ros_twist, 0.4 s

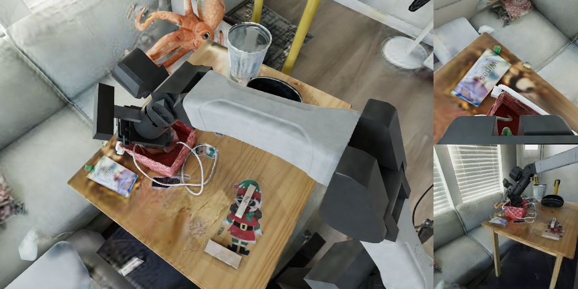R 536 186 61, 39 47 -79, 84 -53 10, 2. Camera 255 230 545, 34 -30 -89, -65 -76 1

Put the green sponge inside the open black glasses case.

twist: {linear: {x: 0.001, y: 0.001, z: 0.006}, angular: {x: -0.01, y: 0.00, z: 0.00}}
gripper: {position: 0.000}
